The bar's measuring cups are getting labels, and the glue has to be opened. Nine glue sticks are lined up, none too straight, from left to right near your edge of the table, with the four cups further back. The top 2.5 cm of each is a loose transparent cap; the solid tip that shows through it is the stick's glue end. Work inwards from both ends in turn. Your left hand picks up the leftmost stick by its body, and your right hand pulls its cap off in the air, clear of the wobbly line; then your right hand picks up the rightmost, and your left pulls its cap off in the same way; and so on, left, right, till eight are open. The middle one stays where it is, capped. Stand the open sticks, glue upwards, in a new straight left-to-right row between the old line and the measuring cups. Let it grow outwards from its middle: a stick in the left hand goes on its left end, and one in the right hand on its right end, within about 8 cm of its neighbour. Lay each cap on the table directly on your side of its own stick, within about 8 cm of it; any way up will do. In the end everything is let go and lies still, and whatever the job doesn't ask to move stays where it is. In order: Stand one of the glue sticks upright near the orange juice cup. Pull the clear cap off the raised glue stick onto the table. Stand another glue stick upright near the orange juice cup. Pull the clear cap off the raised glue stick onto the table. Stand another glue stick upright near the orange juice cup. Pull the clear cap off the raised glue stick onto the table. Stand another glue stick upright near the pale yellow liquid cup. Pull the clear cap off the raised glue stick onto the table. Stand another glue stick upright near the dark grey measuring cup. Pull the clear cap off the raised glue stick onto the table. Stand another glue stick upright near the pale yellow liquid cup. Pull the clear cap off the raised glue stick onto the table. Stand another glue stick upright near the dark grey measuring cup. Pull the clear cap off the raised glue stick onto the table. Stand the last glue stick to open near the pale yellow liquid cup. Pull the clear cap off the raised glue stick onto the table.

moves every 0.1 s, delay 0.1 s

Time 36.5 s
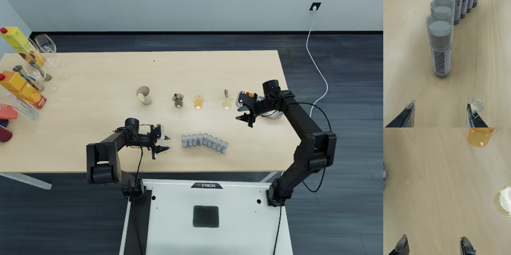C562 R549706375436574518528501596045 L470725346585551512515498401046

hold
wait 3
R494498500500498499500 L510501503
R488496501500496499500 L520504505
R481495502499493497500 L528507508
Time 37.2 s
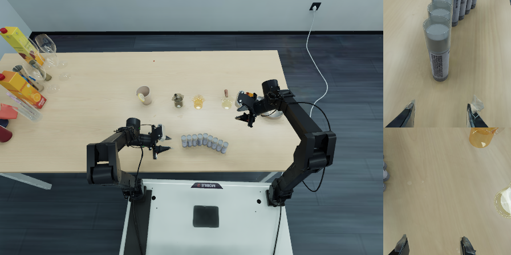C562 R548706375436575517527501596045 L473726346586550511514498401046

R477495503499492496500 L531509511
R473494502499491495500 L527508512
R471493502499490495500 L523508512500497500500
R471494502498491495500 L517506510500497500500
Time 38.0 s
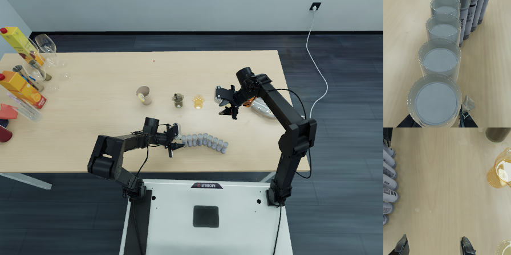C562 R527701378441581502505501600045 L488729350586549511514498401028

R485502500499498498500 L499502502500499501478
R489503501 L493491502500499501478
R491504500 L488479502500499501478
R496502500 L486471511
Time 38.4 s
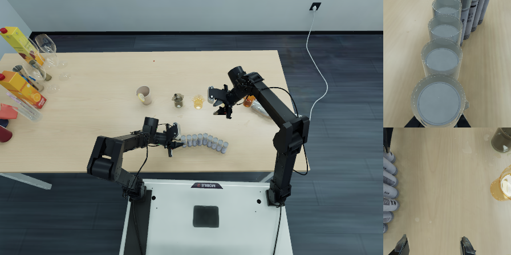C562 R522701378443582500501501600045 L488729350586550511515497401023

R498501501 L488470517
R500501502 L489474517
R500500502 L499485522
L507493529
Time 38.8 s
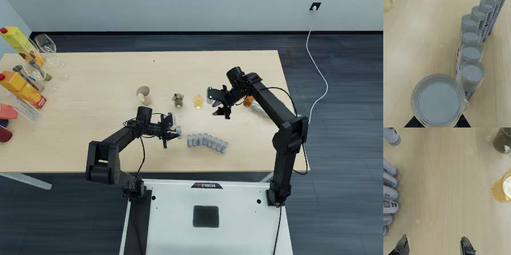C562 R521702378443582499501502600045 L483717357585550513516498401023

L511496533
L520496529
L529497524
L532498522
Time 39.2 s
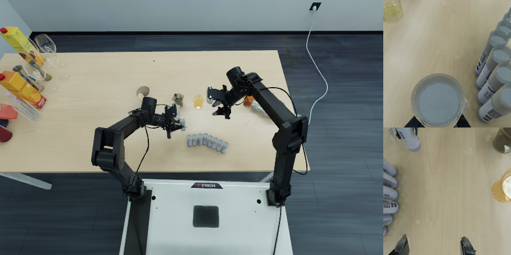C562 R521702378443582500501502600045 L489716367586550511514497401023

L533499522
L533499519
L531499516
L518498513
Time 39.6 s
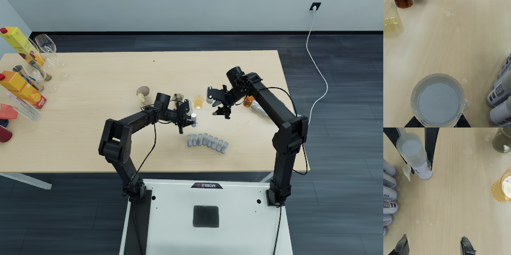C562 R521702378443582500502502600045 L501716373586550510513497401023

L515499512502498500490
L515498511
L516498510
L513498509
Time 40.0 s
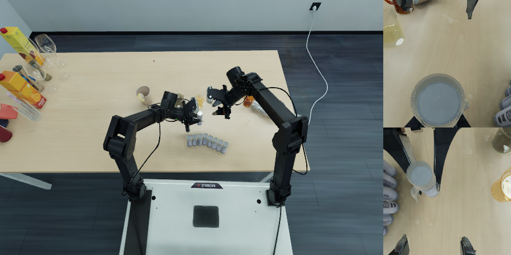C562 R521702378443582500502501600045 L507716375586550510514497401023

L510498509
L509498508
L508498508
L508498508
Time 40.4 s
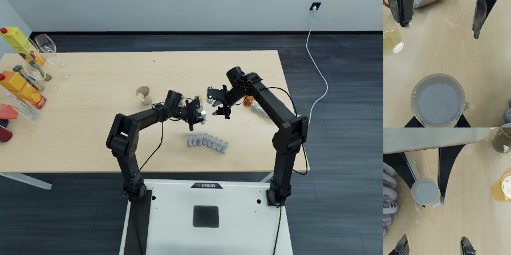C562 R521702378443582500502501600045 L512716376586550510514497401023

L508498508
L507498508
L504498507
L501498506
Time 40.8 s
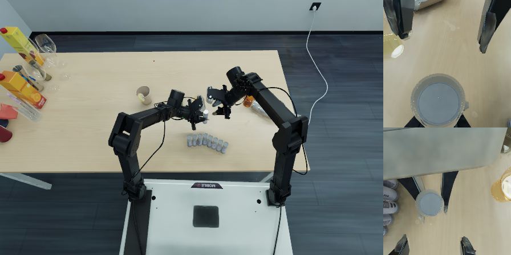C562 R521702378443582500502501600045 L514716377586551510514497401023

L500497505
L500497505
L500498505
L500498505
L501497505
L501497505
L500498505
L500497505
L500497505
L500497505
L500497505
L500497505
L500497505
L500497505
L500498504
L500498503
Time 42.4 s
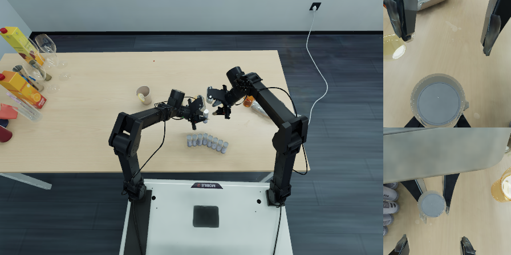C562 R521702378443582500502501600045 L514716378586550511514498401023

L500499502
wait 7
R492503500
R484505501
R479506500
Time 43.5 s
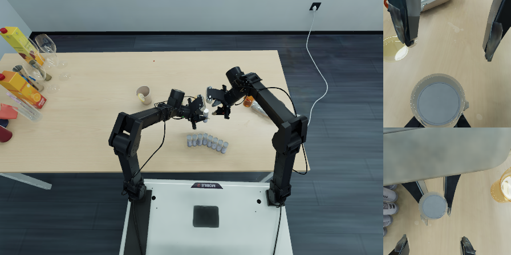C562 R520703378443582500502501600045 L514716378586550512515498401023

R480505500
R485504501
R488503501
R493502501500500500460
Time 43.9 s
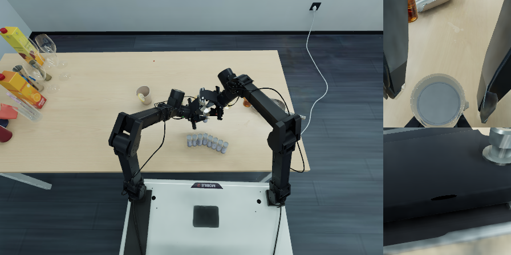C562 R513705378443582500502502600045 L514716378586550512515498401023

R497500500500500500460
R500500500500500500469
R500500500500500500476
R500500500500500500477
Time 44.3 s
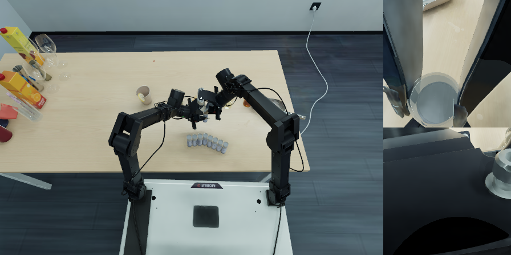C562 R512705379443582500502502600024 L514716379586550512515498401023

R500500500500500500477
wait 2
R500492500
R500483500
R500479500
R501481499
R501491498
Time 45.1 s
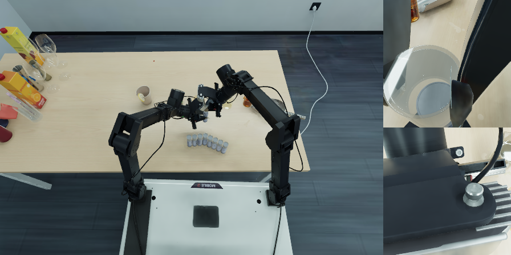C562 R511699379443582501502500600024 L514716379586550513516499401023

R502499497
R501502497
R501501498
R501501498
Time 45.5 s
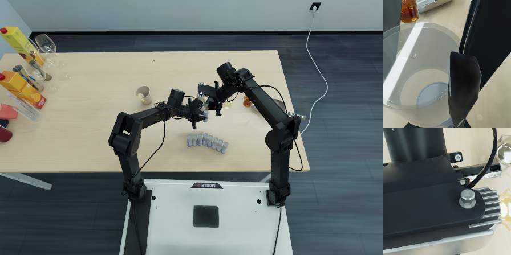C562 R512697379443582500502501600024 L514716379586550512515498401023

R501501498
R501501498
R501501498
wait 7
R507500500500503500490 L499501503500495500490
R515501500500505500490 L497501506500490500490
R519500502501509501490 L495501512501484501490
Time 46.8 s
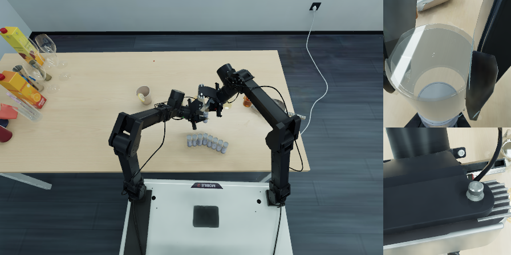C562 R513699378444583499503503600024 L514717378585550514517497402023

R521499505503512501490 L493498518502480500490
R514500505503514501490 L492499519501478500490
R508501505502514501490 L492499520501477500490
R504501505502515501490 L492498520502476500490
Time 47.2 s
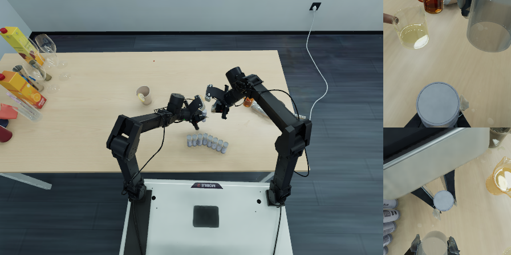C562 R521700378444583508518502598024 L512719382580552531538497407023

R503501505502515501490 L491498520502476499490
R503500505502515501490 L490497520502476499490
R503500506502516501490 L490497520502477499490
R504500506502516500490 L491497518502478499490
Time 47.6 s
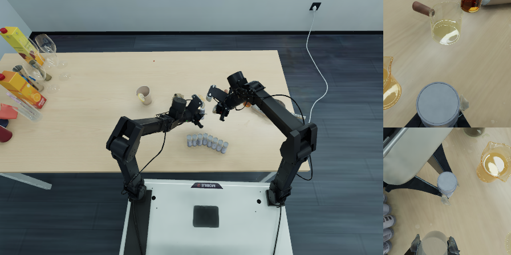C562 R523702378447583518535502594024 L510720387568552551560498420023

R503500506502516501490 L491497517502479499490
R504500506502516501490 L491506515502482499490
R504500506502516501490 L491514514502484500490
R504500505502515501490 L493520510501489500490
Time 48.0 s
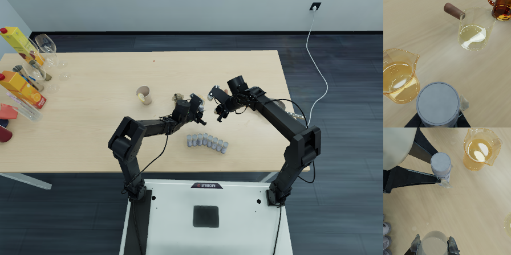C562 R525703379452583528552501585024 L508722391556552564576499435023

R504500505502515501490 L495518508502493499490
R504500506502516501490 L497512506502495499490
R504500506502516501490 L497508506502496499490
R504500506502516501490 L497503505502497500490
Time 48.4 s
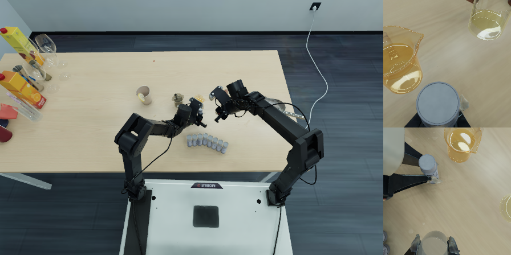C562 R527705379459584536567501574024 L508729392553552567579499439023

R504500505502516501490 L496502504501497500490
R504500505502516501490 L495502503500497501522
R505499506502516501490 L495502503500497501522
R505499506503516500490 L492490498500497501518
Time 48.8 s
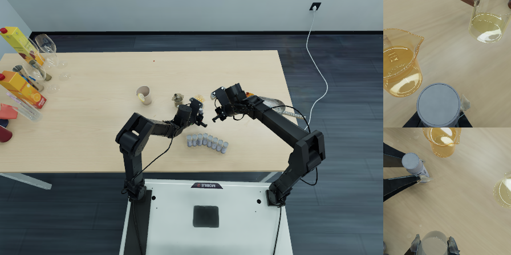C562 R528706379465584542578501562024 L508729392553551568579499439025

R505500506503516500490 L489477494501497501500
R504500505502513501490 L483467491500500501500
R504499505502511501490 L479467490499504502500
R503497505503509501490 L478475490497505503500
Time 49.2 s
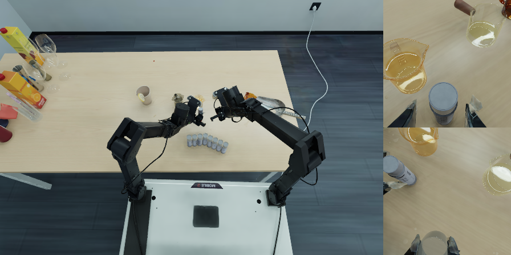C562 R530708380474584548588500548024 L506722390554551568579499438043

R502497504503509500490 L476484490496510505500
R503497505503509500490 L473489490495515507500
R489504504502509500490 L471490491495517507500
R475511504502510500490 L474491491495517507500
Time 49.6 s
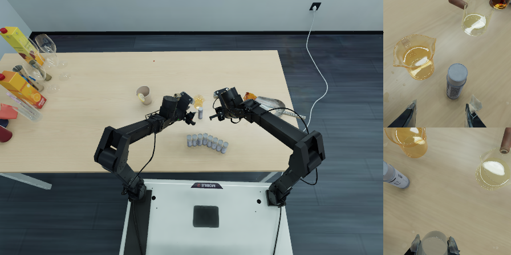C562 R531708380479584551592500539024 L497714386559556557570498429043

R472512503502508501490 L482493491497514505500
R473510505503509501490 L483494492498512505500
R471510507503510501490 L482493493498512505500
R467513507503511501490 L480491493498513506500
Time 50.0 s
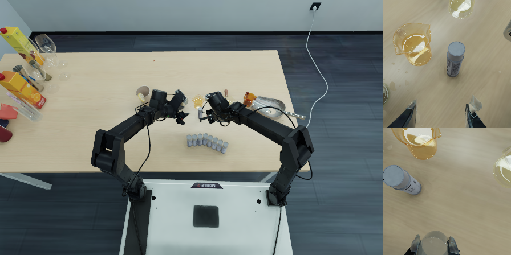C562 R521714380485584552596499529024 L488711383566563541555498416043

R468518506502510501490 L478492491497514507500
R471521508503510500490 L477494490496515507500
R479517508503508500490 L481497490497513506500
R487520509503505501490 L482497490497512506500
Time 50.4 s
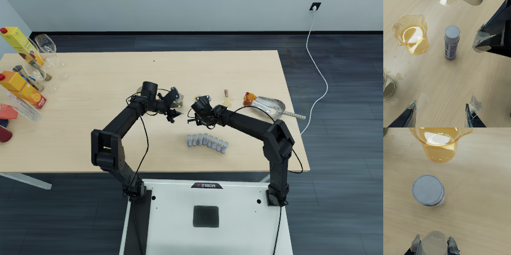C562 R509723381491584553598498520024 L480707381567569528540499408043

R493523513503503501490 L483496490497513506500
R496526512503502500490 L484495492498511505500
R499524510503502500490 L487497492498509504500
R500516509503502500490 L493499495499505502500
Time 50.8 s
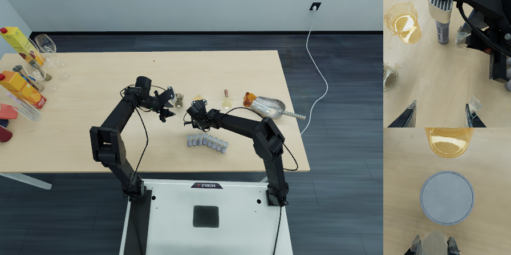C562 R506732382492584553598499518024 L474705379565574518527499404043

R500511508503501500490 L497500497
R500504506503501500490
R501501505
R502501503502501499514
